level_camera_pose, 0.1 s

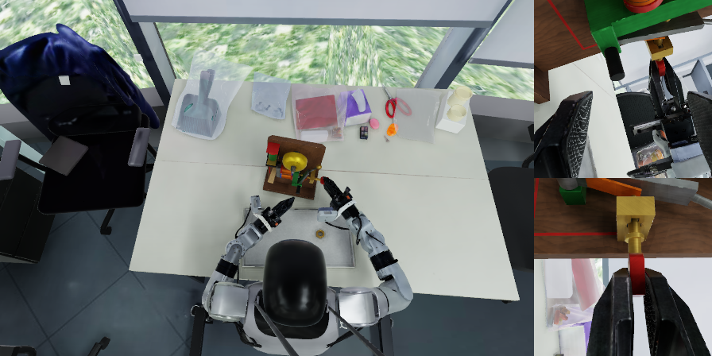R 176 883 390, -53 0 85, 0 -100 0, 8. L 65 917 337, 74 -9 66, 15 -95 -29, 59. Camera 1038, -1 91 41, 100 1 0
R544721347447500585500400500008 L516729334574491566515405471059

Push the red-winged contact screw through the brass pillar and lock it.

R543721348447500585500400500000 L516729334574491566515405471060
